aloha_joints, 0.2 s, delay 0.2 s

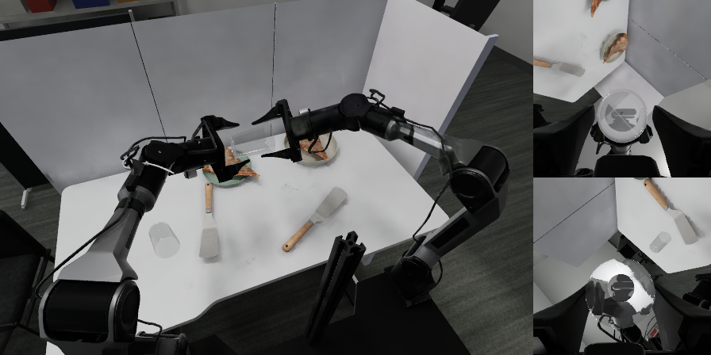R joints 28 85 -75 60 43 58, 321 -16 342, 37 84 -41, -71 -3 -70, 71. L joints -23 78 -69 -60 41 -58, 320 45 344, 43 -81 -40, 71 3 70, 78. Camera -201 155 822, 63 -22 -75, -33 -94 0
[-0.394, 1.362, -1.201, -1.042, 0.722, -1.020, 0.78, 0.486, 1.488, -1.301, 1.050, 0.745, 1.011, 0.71]

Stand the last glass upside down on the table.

[-0.395, 1.366, -1.195, -1.048, 0.716, -1.013, 0.59, 0.484, 1.487, -1.300, 1.054, 0.747, 1.006, 0.65]
